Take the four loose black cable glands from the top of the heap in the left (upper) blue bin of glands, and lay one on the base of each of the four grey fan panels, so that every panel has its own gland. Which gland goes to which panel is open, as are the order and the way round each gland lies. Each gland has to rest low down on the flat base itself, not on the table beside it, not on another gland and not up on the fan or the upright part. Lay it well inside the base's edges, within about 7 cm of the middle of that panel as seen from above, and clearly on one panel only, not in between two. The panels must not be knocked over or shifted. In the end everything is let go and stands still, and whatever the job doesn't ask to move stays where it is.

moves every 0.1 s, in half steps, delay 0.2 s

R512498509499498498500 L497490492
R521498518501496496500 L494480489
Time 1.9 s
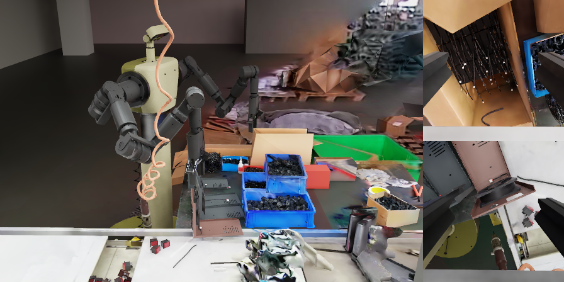C520 R487671604504600499467500406079e440633586 L560683797500600497466498406078e527650829

R546496539500490489500e512488504 L487454475
R567494554500486483500e521484510 L479432461e532456465
R587490570500480477500 L474412446e538438452
R600490583499478475500 L471402438
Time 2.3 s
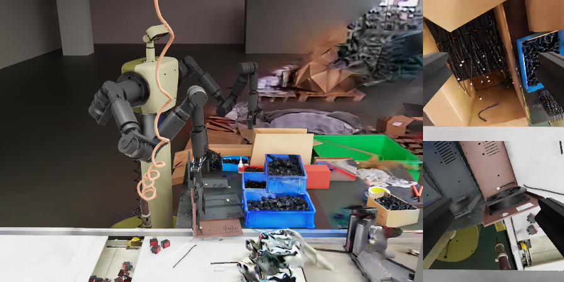C520 R494670610510600499472502404079e442632588 L558676792500600497467497406078e529645823

R605488589499478475500 L466406425499508498500
R603488590499478475500 L460414419499512498500e532414454
R599488596499478475500 L456444408499516498500e515436448
R594488600499478475500 L454470402499522496500
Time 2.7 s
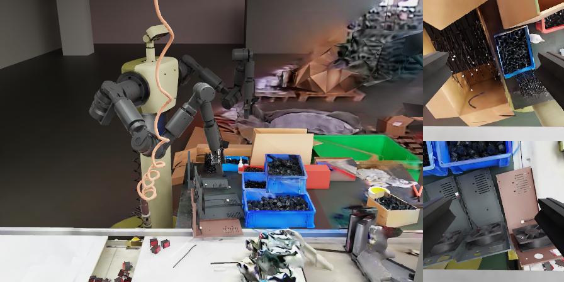C520 R517667629530595503489506401079e451632597 L550654776500600497464498407078e536630811

R590488606500478472500 L449494395498532494500
R584488608500478472500 L447508390495542493500e495476457
R577488612499478475500 L448514391495548491500e500472470
R574488616499478475500 L450514397495550491500
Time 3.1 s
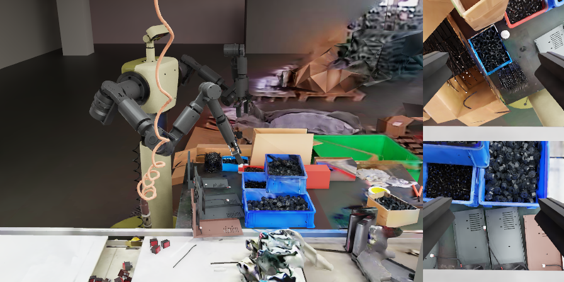C520 R537664650548587509506507400079e457634608 L539651754503600494442497418078e537621800

R571488619499478475500 L458512415495544491500
R569488619499478475500 L469510433497536492500e492484473
R558490607500480477500 L480506456499524496500e497486486
R548492591499484481500 L489504474499514498500
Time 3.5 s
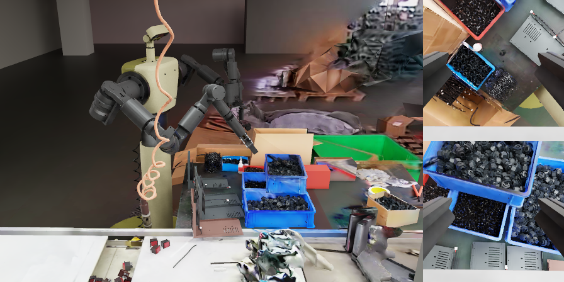C520 R552662674561577517523504403079e461636618 L530654736507599490419500442078e535618793

R533496560500490487500 L496504489
R521496539499492492500 L501504497
R509500518
R503500508
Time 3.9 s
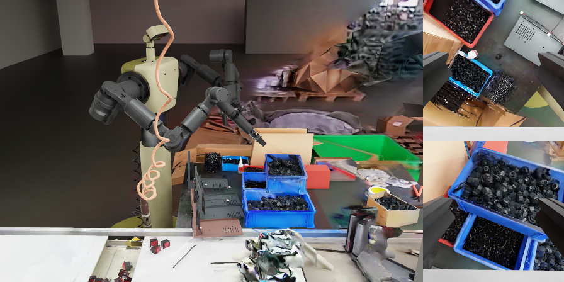C520 R560661687567571522531501405079e463638625 L528654733507599489415500447078e535616791

hold
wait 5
R508508504501498502500
R518516508499494504500
R539536520498486513488
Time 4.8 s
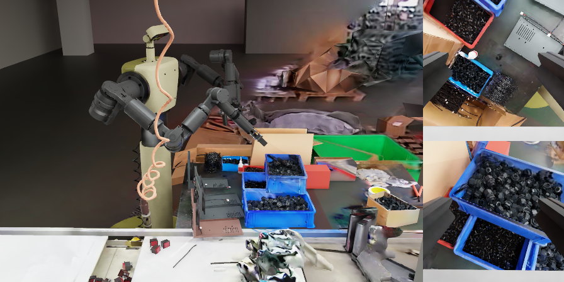C520 R561662688567571523532501405079e464637627 L528654732507599489415500447078e535616791

R558548530501480519488
R562556535501480519484
R560564536500482517495
R537550527502490510500
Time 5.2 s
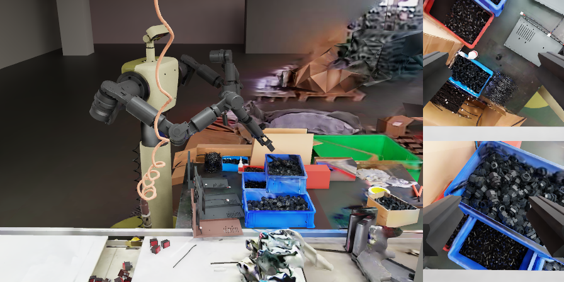C520 R570670692556577529543503410064e467632633 L528654732507599489415500447078e535616791

R516532515
R505516507
R501504502
hold
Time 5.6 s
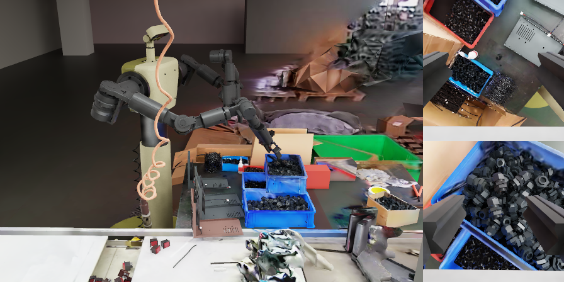C520 R577679696550580533548506412061e471625641 L528654732507599489415500447078e535616791

hold
R503514503500500500485
R504528505500500500485
R507540506500500500490
R509544507
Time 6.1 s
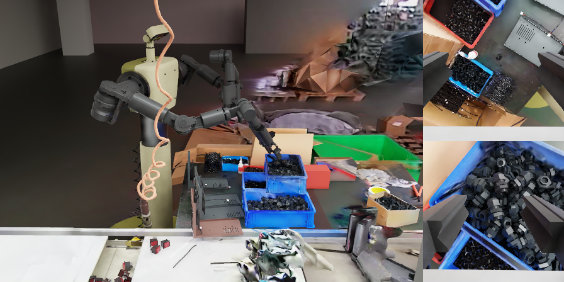C520 R578682697550580533548506412042e471626643 L528654732507599489415500447078e535616791

R507540508
R507532508
R506518504
R501504502
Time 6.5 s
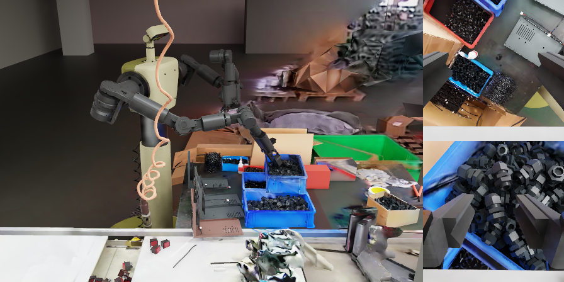C520 R579690698550580533548506412044e471627645 L528654732507599489415500447078e535616791

hold
hold
hold
hold
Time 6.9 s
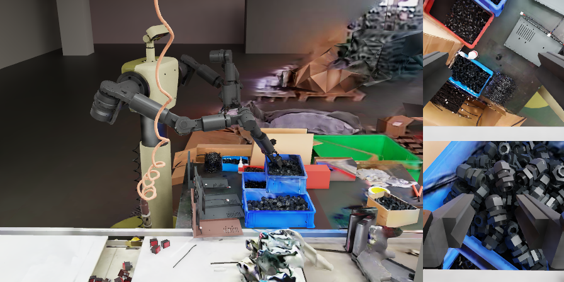C520 R580690699550580533548506413044e471627646 L528654732507599489415500447078e535616791

R500500500500502500460
R500500500500502500460
R500500500500500500467
R500500500500500500482
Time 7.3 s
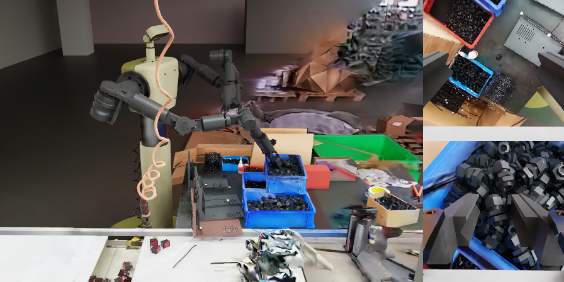C520 R580691699550580533548506412026e471627646 L528654732507599489415500447078e535616791

R500500500500500500482
R500500500500500500482
R500488500 L505500496499498498500
R500476500 L511502494
R500448500 L512504493
R499426498 L512506493497498499500
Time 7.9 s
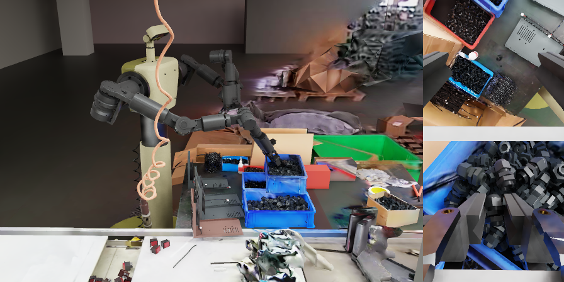C520 R579690699550580533548506412019e471626646 L529654732508599489415501447078e535616791

R486434484498498501490 L527508488495496498500
R472454470499496503490 L540512481495496498500
R448484445498494505490 L551516475494496496495e496514499
R429504428496494508490 L554518474494494496495e495516498
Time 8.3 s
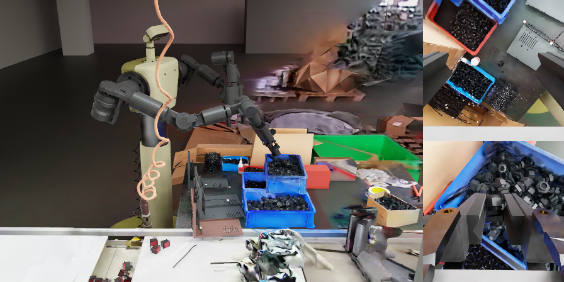C520 R576675695549581533549506413019e471624640 L535656729510599486416500445078e535617792

R418520415497494510490 L565522468493492494493
R415520412496492508490e461536404 L575524462493492492500
R411526409496490508490e454532404 L581526460491490493500
R412528411496490508490 L585528458491490493500
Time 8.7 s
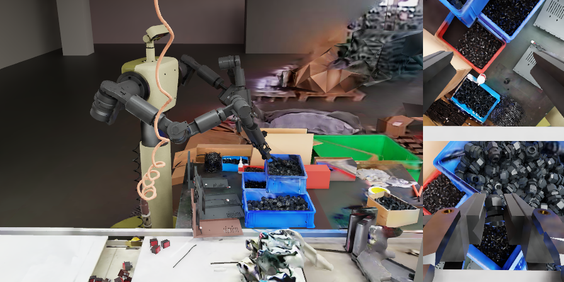C520 R560677679543584534553506416019e465631624 L548660722515597482419501441071e535619793

R413536413497492510490 L589530457491492493494
R413538415497492510490 L592528454491492493494e493504486
R413544415496492508490 L594530453489490493492e489502481
R416550416496492508490 L593532451489490493500
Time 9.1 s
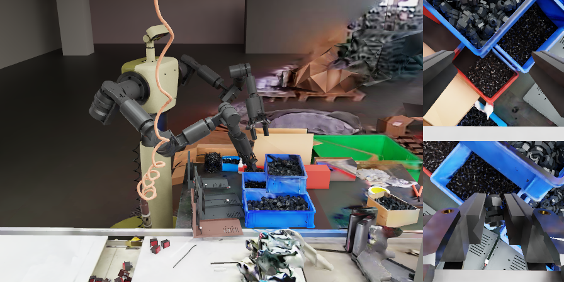C520 R542684661535587534559508419019e454637607 L568666713521595477423502436065e535618793

R419556419496492508490 L582538457491492493500
R422556422496494508490 L571542461491492493500
R441564443496496508490 L542538476497496497500
R461570463498496505490 L517532489
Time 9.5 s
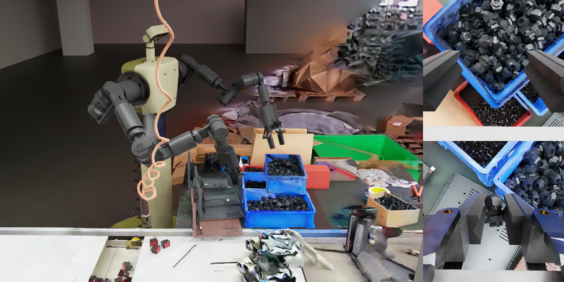C520 R524695644528590534563509423019e441642595 L585674704528592471427500431062e533618789

R482554485 L502518495
R495536498 L501504497
R501516502
R501506502
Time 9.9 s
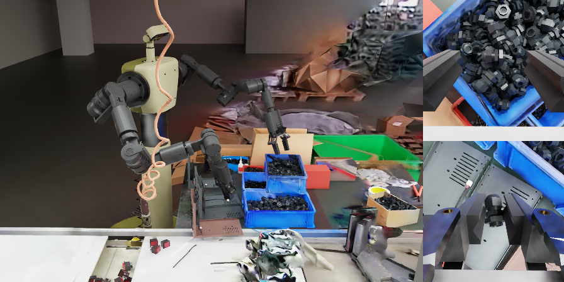C520 R519705640526591533564510424019e434645591 L587679702528592471428500431062e532618787

hold
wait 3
R502510499 L503514497498500501488
R502522499 L504530494498502501488
R503542501 L506544493500502500491
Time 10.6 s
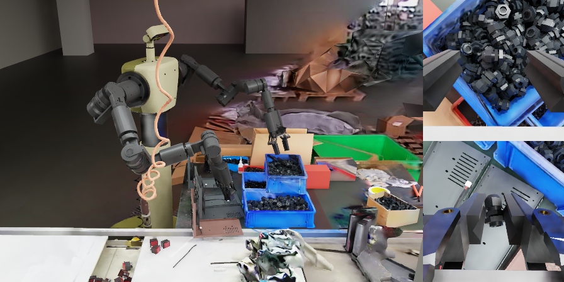C520 R520707640526591533564510424019e433646592 L588679702528591471427500431059e532619787

R504556505 L508548493
R502550506 L504542494
R501540504 L502536495
R503530503 L503520497
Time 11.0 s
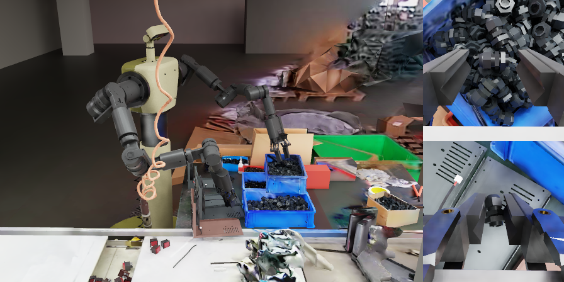C520 R521716641526591533564510424019e432649594 L589688700528591470427500432047e531621786

R503524503 L502506499
R501512502 L500500500
hold
hold
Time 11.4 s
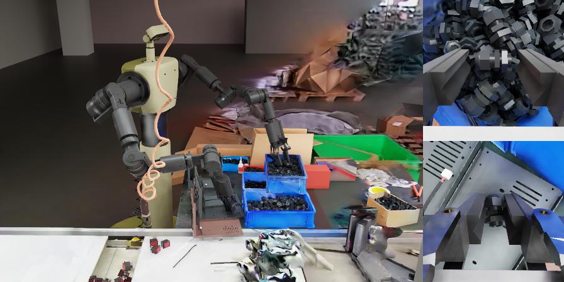C520 R521721641526591533564510424019e432651596 L589691700527592471427500432047e530622786

hold
R500500500500502500525 L500500500500500500460
R500500500500502500525 L500500500500500500460
R500502500500500500523 L500500500500500500462
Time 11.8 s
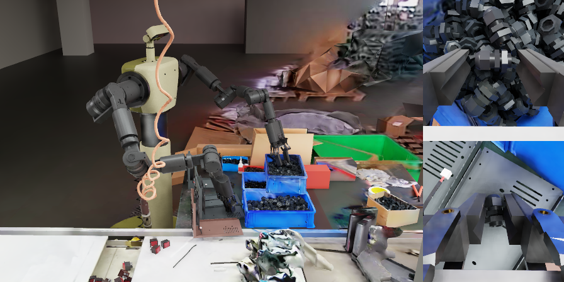C520 R521721641526591533564509424019e432651596 L589691700527592471427500432043e530622786

R500500500500500500507 L500500500500500500469
L500500500500500500469
L500500500500500500469
hold
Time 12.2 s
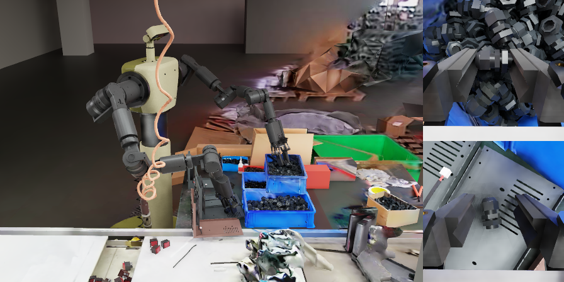C520 R521722641526591533564510424042e432651596 L590691700528592471427500432032e530621786

R499490498 L500486500
R499480498 L500474500
R499460496 L498446501
R499444496500502500500 L496422501
R509438507501506496500 L475434503
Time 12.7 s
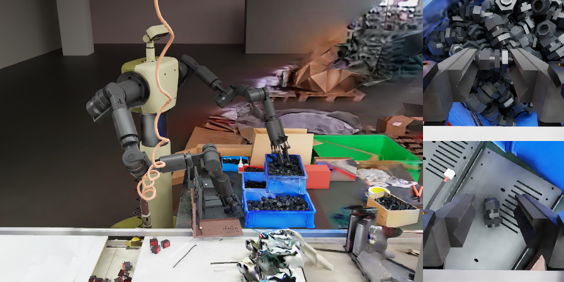C520 R521719641526591533564510424042e432650595 L589687700528592471427500432032e530620786

R520438518502508493500 L453456506501500502490
R535442536503512490500 L417488513503502508490
R548446549502516489500 L394506518503502509490
R560448565502518487505 L379520519505502509490
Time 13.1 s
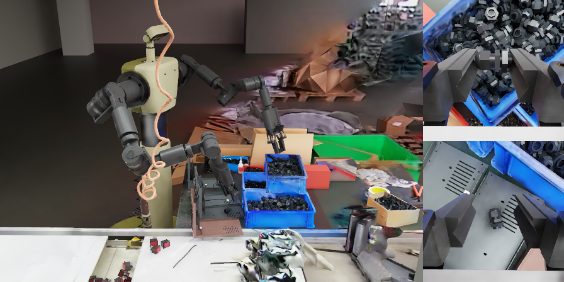C520 R524705645532589532559508419042e435648595 L579675701526592470427499432032e531620787

R567450573503522484505 L375522520505502507490
R569450579503522484507 L373526521503502508490
R569450579503522484505 L373530521503502509490
R574448579505522483506 L375534520505504509490
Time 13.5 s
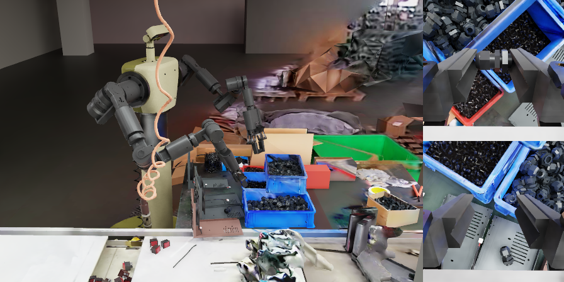C520 R538695659546585528545505411046e443648604 L553679705519594473426496433032e528631789

R574450579505524483500 L377538519505504509490
R577452576503524484506 L379544519503502509490
R581454575502524482500 L381550518503502508490
R588458572504526482506 L383554517503502508490e435568492
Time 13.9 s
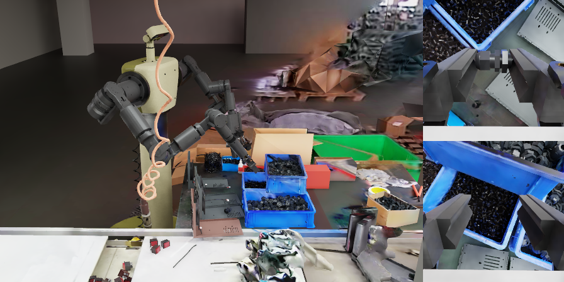C520 R552685673558579521531503405050e452648617 L530686709514596475426493433032e521641789

R593462568504526482500 L385556517503502509490e420572491
R602472557502524482506 L410564511503500508490
R607480548502524482500 L438570506
R592496537503520486505 L469556503
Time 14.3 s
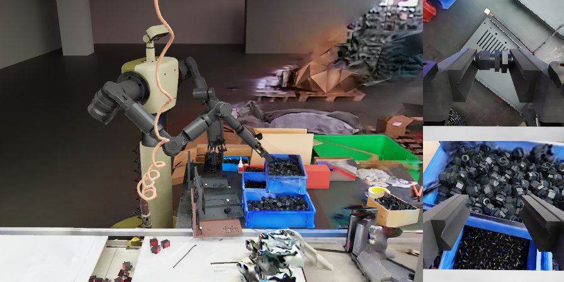C520 R571678687571570510511503401054e460645637 L507697712508597477425491434032e509654788

R577510529502516489500 L487540500
R550520514502508493500 L499518498
R524518513e512476509 L500506500
R509512501e509484497
